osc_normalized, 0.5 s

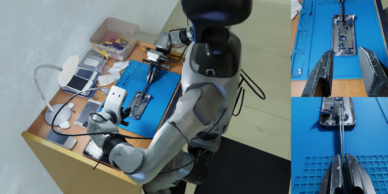R 197 -161 14, 15 86 -49, 99 -17 0, 4. L 229 43 103, -15 -80 -58, -98 17 1, 28. Camera 31 527 859, 15 -58 -80, -97 -26 0

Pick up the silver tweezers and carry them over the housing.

[0.005, 0.005, 0.005, 0.009, -0.006, 0.004, 1.00, 0.000, 0.000, 0.000, 0.000, 0.000, 0.000, 0.34]
